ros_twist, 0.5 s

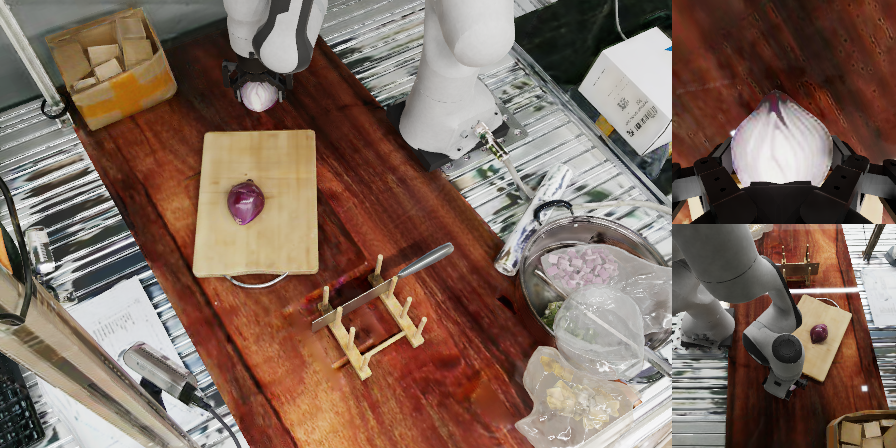R 293 -232 60, 0 -2 -100, -87 49 -1, 77. Camera 578 556 1000, -25 -41 -88, -87 49 2

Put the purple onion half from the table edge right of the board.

twist: {linear: {x: -0.001, y: -0.017, z: -0.033}, angular: {x: 0.00, y: 0.00, z: 0.00}}
gripper: {position: 0.038}
